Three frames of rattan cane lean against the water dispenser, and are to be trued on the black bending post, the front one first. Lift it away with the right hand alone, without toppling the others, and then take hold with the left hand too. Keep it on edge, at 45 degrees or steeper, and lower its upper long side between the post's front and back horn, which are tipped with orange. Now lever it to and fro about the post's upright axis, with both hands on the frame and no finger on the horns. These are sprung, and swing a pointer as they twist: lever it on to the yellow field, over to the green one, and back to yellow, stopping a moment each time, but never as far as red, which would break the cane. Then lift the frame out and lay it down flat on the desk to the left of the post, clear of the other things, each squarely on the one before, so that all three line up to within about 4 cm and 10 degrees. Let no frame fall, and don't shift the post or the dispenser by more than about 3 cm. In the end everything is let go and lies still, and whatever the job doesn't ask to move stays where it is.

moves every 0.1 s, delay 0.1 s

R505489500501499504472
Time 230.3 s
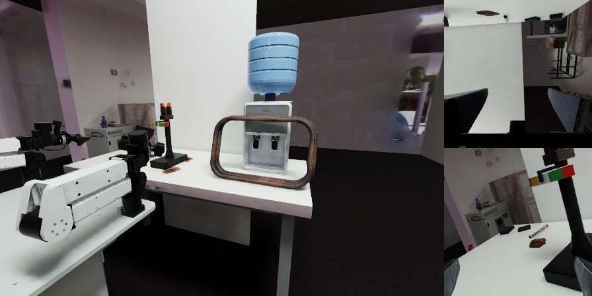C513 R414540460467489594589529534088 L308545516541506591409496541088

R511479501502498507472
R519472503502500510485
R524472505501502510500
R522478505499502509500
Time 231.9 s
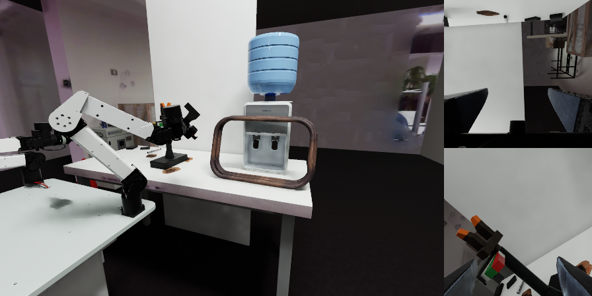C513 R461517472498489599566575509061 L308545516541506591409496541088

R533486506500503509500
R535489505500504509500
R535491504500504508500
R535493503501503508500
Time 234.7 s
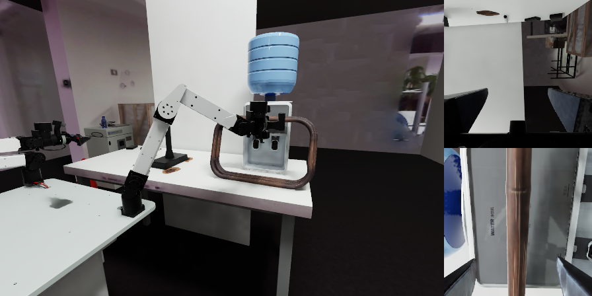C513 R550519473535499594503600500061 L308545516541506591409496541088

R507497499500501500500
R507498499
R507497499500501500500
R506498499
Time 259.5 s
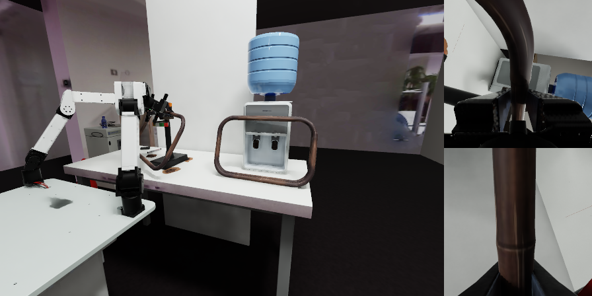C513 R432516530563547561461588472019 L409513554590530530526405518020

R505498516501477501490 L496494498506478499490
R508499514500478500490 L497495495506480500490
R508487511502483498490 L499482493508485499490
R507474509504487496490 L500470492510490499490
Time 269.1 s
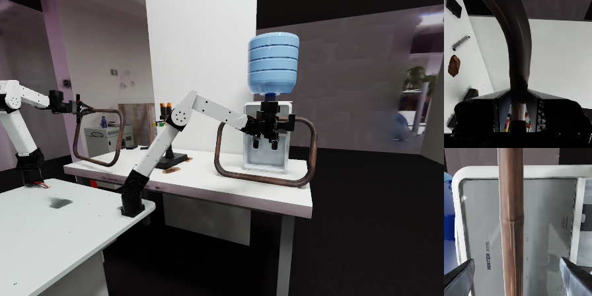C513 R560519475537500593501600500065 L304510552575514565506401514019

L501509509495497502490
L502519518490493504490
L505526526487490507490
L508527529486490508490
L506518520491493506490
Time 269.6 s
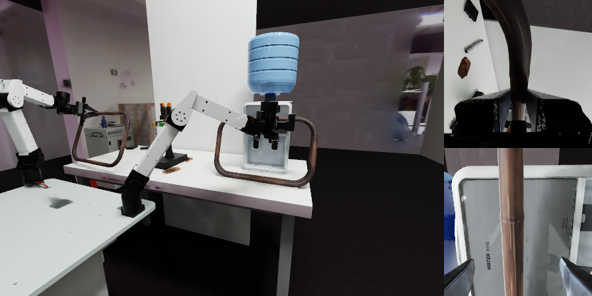C513 R560519475537500593501600500065 L307517559570526567509405528019

L506518519491494506490
L510520523489494506490
L510520522489495506490
L510523520488495506490
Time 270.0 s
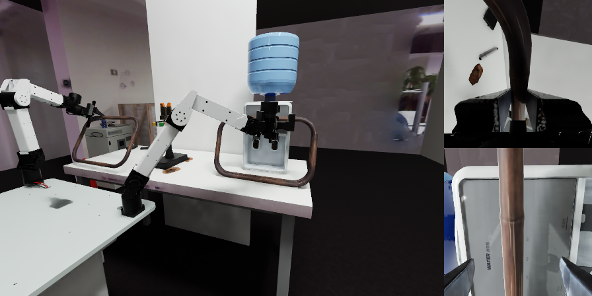C513 R560519475537500593501600500065 L312526568562543566514411544019

L511524521487496506490
L511523519488497505490
L508526518488498505490
L508527519487498506490
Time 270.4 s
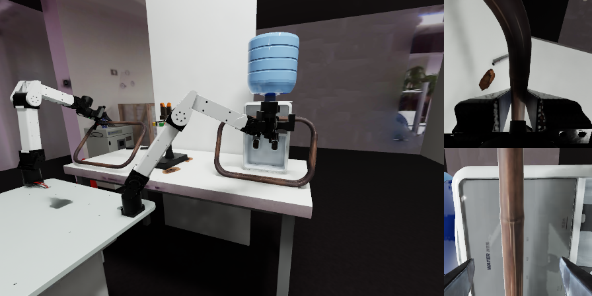C513 R560519475537500593501600500065 L316535576557557560518421558019

L508529519487499506490
L507531517487499505490
L506534515487500505490
L506535514487500505490
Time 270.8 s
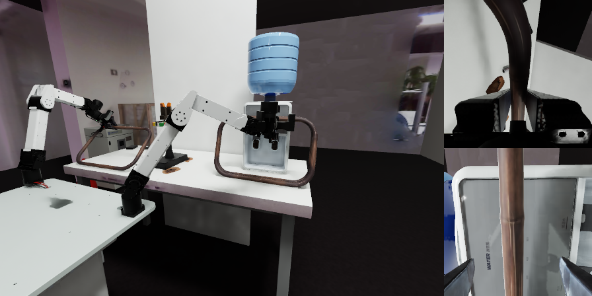C513 R560519475537500593501600500065 L318544584553567552522430568019

L505538512486500506490
L504542510486500506490
L503540507487501506490
L503541506488501507490
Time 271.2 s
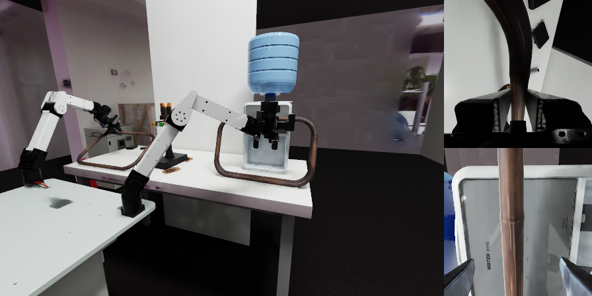C513 R560519475537500593501600500065 L321555591550576542524442578019

L504540507489502507490
L504535507492503506490
L504537506493504506490
L503539505494504505490
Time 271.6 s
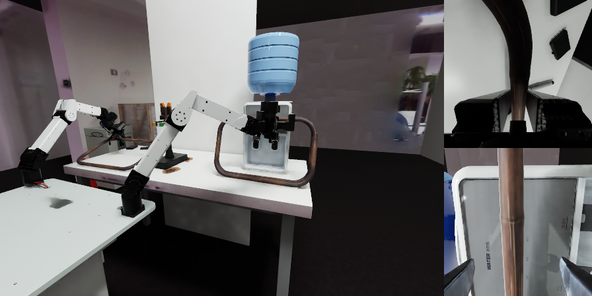C513 R560519475537500593501600500065 L322570596547583530526454585019

L502535504495504505490
R505501508500501501485 L502533502496504505490
R510501517500502502485 L501534501496505505490
R513502527500502503492 L501531501497504504490
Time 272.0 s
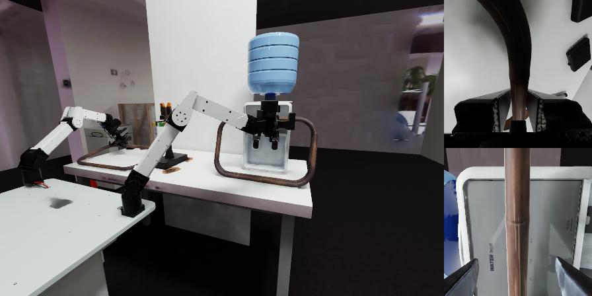C513 R561517478538499593502600500051 L323583598545586524529461587020

R514503531499501503500 L500525500498505504490
R511503524499501502500 L500512499500504503490
R508504517500501501500 L499505499501504503490
R506505508500501501489 L499502499502504502523
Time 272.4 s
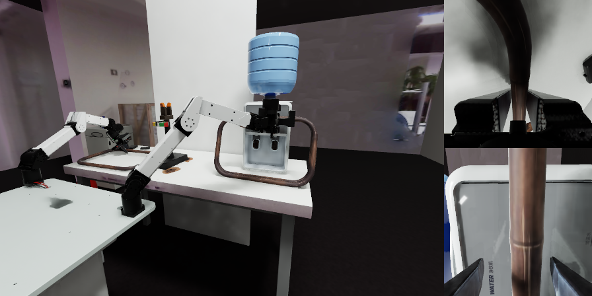C513 R564517487537499593501600500051 L324589598544587520530464589020

R504506502499501501489 L499501499502504502523
R502505500499501501495 L499501498501504502518
R502504500 L499500498500503502500
R502504500 L498501498
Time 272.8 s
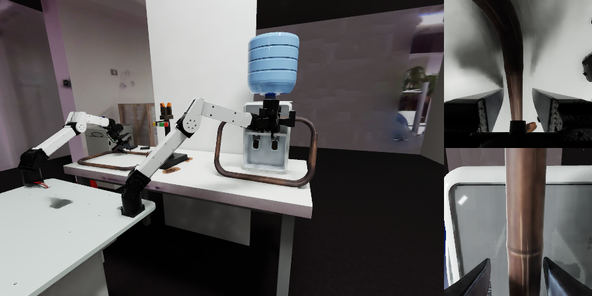C513 R565517489537499593501600500041 L324588598544587521532463587042

R502504500 L498504498
R502504500 L498504498
R502503500500501501460 L499498501502500501518
R501502500500500501460 L500492505504500500518
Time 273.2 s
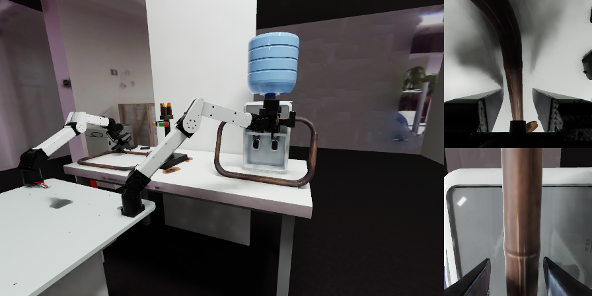C513 R565518489538500593501600500033 L324588598544587520533463587045

R495495494500499500475 L500480505508500498510
R489486488501499500481 L499472502511500496500
R485481482500498500481 L498460499514500494500
R484475478501498500481 L497455496515500493500
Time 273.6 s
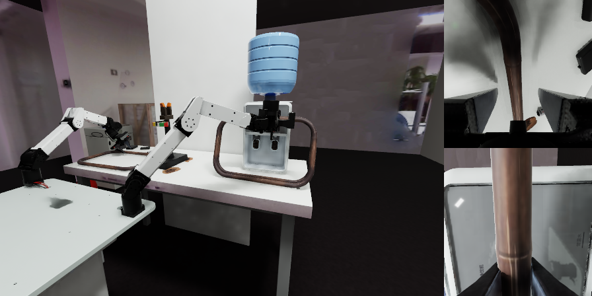C513 R564518485538502593498600498020 L323582596546584528533455583059

R485473480 L497460495512501493500
R481473482501499498490 L497462492511501494500
R476475484500499499490 L497464486510501495500
R473475483499499499490 L498461483511501495500
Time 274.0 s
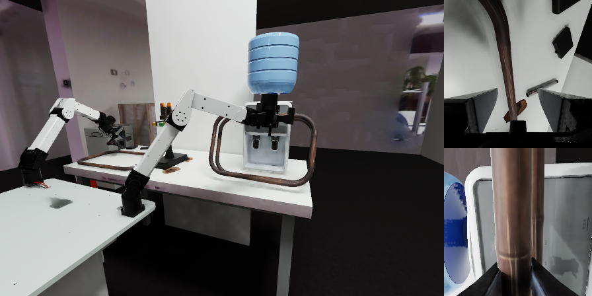C513 R560513478539503592497600498020 L321571592550578537530444577059

R481479488 L500471491509500496500
R476484494499499499490 L500475488508500496500
R468489497498499501490 L501476479507501496500
R461487499498499503490 L502469474508501495500
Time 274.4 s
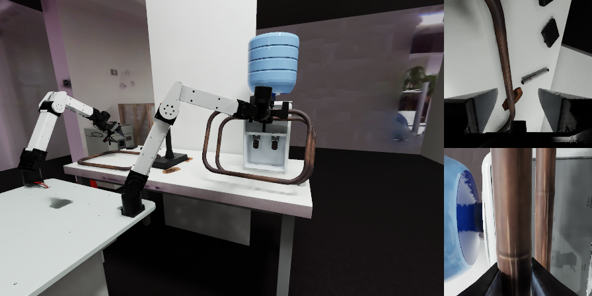C513 R552509474539506592496600495020 L321562586552573544529437572059

R473486499 L503474485507501496500
R474490501499500500490 L504478483505501496500
R468495503498500502490 L504480475505501496500
R461494505498499503490 L505474470506501496500
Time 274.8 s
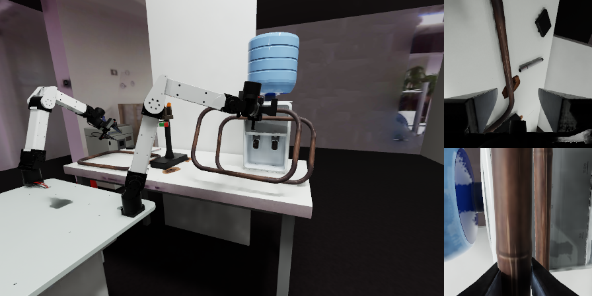C513 R541507473538510592493599492020 L321555577555569548527431567059

R472491504 L504479483506501497500
R474493502499499501490 L504481482505501497500
R468496502498500502490 L503481475505501497500
R460494504497499503490 L505475470506501496500
